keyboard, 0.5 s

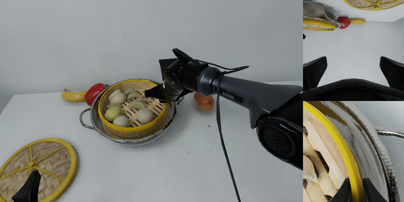R 13 476 503, -16 84 52, 98 8 17, 8. L -291 358 176, -3 20 98, -100 3 -4, 100. Camera 551, -5 70 72, 100 7 0

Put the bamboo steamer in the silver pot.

R> s1 x8
